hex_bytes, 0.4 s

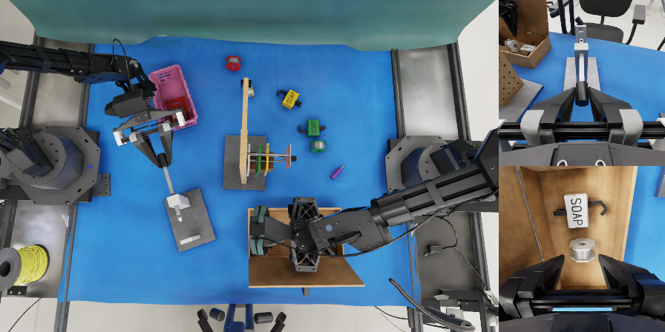R 117 714 -27, -4 100 -3, 4 3 100, 51. L -192 658 139, 30 34 -89, -95 0 -32, 18. Camera 771, 1 98 19, 100 -1 0

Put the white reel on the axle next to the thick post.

81F7FB88582D80F8073D3800800800800800800C7A
